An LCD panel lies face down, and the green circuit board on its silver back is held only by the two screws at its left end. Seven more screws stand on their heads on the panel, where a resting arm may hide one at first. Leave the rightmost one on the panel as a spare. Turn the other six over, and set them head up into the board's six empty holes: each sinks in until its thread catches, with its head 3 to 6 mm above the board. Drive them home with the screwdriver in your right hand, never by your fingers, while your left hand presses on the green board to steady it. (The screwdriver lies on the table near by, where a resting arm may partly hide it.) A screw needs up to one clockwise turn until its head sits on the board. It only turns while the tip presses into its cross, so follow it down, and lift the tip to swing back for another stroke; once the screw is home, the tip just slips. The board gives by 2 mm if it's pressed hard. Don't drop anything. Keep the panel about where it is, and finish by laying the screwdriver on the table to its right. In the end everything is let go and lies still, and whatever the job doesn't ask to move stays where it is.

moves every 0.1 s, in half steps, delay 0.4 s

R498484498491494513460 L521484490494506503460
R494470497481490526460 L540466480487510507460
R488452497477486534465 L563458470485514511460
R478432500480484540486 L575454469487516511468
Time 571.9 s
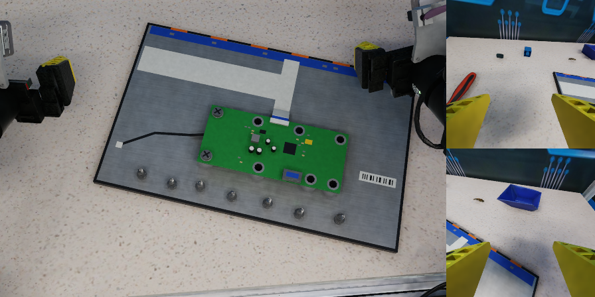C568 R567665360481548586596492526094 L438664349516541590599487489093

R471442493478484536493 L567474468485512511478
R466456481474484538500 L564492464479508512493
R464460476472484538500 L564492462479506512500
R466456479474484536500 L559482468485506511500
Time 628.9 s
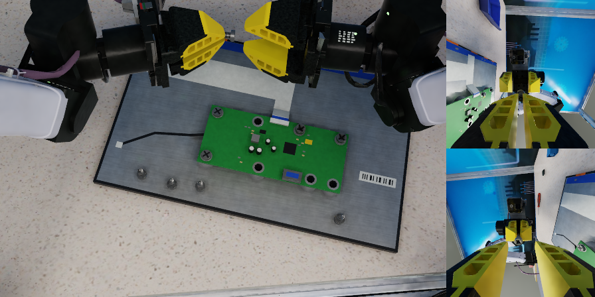C568 R512642345401502512501600494040 L506642345597503525502400506006

R498482476511494507500 L503490486510502497495
R498484476511494507500 L503490486510502497495
R498482480511496507500 L501490486510502497495
R499482486513496507500 L501490486510502497495
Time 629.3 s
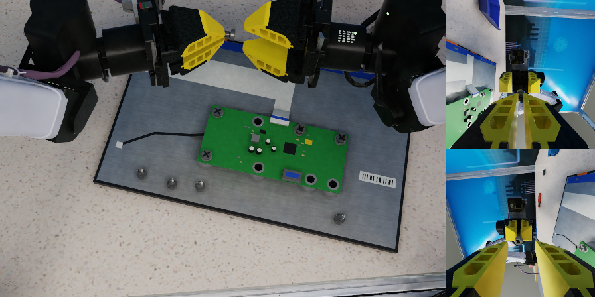C568 R511642345401502511501600494040 L506642345597503525501400506006

R499484486512496505500 L501490486510502497495
R499484486512496505500 L503490486510502497495
R499486486510496505500 L501490486512502497495
R499486488510496505500 L503492488510500497495
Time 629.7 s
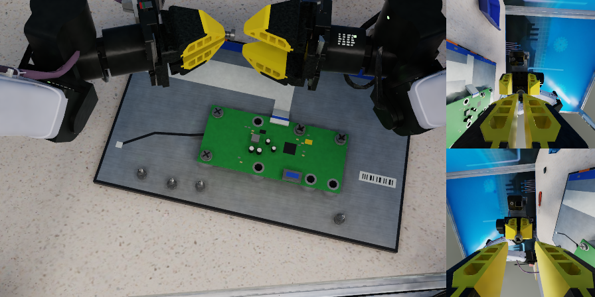C568 R511642344401501511500600494040 L506642345597503525501400506006

R499486488512498505500 L503492488510502497495
R499486488510498505500 L503492488508502499495
R499486488510498505500 L503492490508500499495
R499486488510498505500 L503494490508500499495
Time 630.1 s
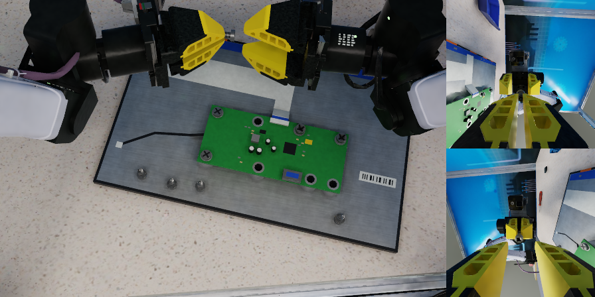C568 R511642344401501510500600494040 L506641345597502525501400505006

R499486488510498505500 L503494490506500499495
R499486488510498505500 L501494490506500499495
R501486490510498505500 L501494492508500499495
R501486494510498505500 L501494492508500499495
R500488496508498503500 L501492492508500499495
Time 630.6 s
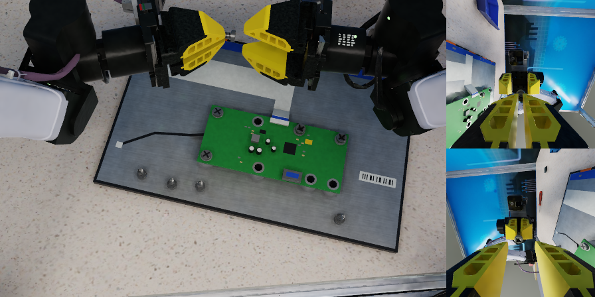C568 R511642343401501510500600494040 L506641345597502525501400504006

R500492498 L501492492508500499495
R500494498 L501492492508500499495
R500494498 L501492492508500499495
R498494496 L507492489508502499495
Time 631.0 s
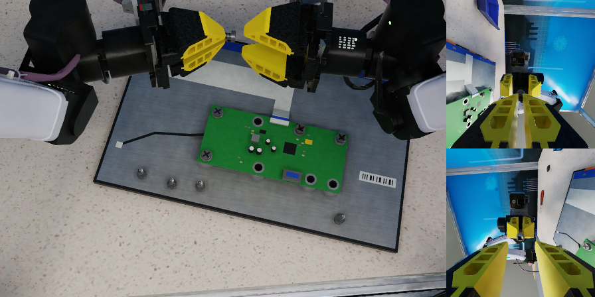C568 R511641342400499510499600497040 L506641345597502525501400505006

R496494496 L511492485508504499495
R496494496 L511490487508504499495
R496494496 L511490489506504499495
R496494496504498502500 L511492487506504499495
R498494496 L509492489506504499495
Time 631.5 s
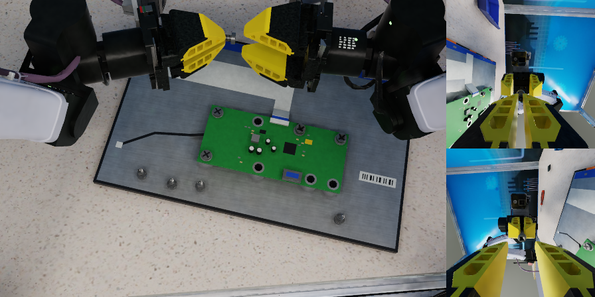C568 R511641342400499509499600497040 L506642344597502524501400505006

R498494496 L507492491506502499495
R500496498 L503492494506500499495
R500498498 L502494498502500500495
R500500500500500500500 L500496504500500500495
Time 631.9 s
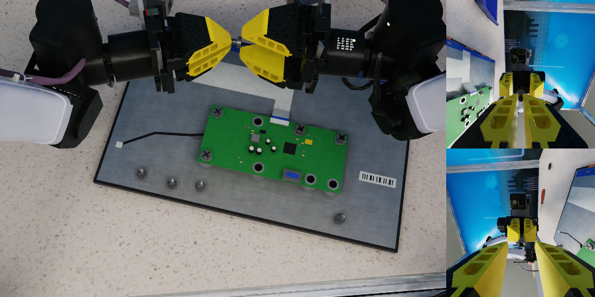C568 R510641342400499508498600498040 L508642343597502522501400504006

L500496504
L500496504
L502496504
L502496504
L500496504
L500496504
L502496504
L502496504
L502496504
L502496504
L500496504
L502496504
L502496504
L500496504
L500496504
L500496504
L500496504
L502496504
L502496504
L500496502
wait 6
L500496502
L500496502
R500500500500500500460
